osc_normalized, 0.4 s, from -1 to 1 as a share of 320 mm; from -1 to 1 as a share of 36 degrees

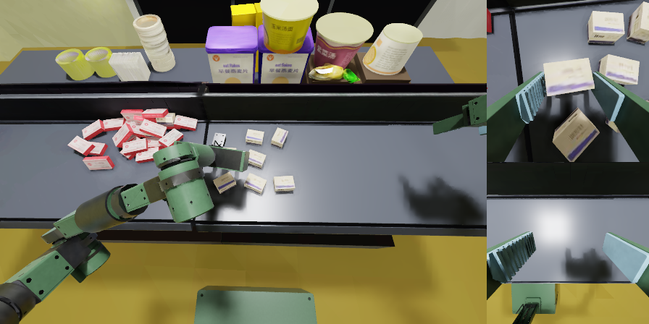R 624 -408 191, 37 0 -93, -1 -100 0, 86. L 631 100 46, 49 -13 -86, -19 -98 5, 56. Base. Head 14 41. Camera 365 34 520, 46 3 -89, 2 -100 -2

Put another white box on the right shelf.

[0.000, 0.000, 0.000, 0.000, 0.000, 0.000, -1.00, 0.000, 0.006, -0.024, 0.002, -0.002, 0.003, -0.16, 0.000, 0.000, 0.000, 0.000, 0.000]
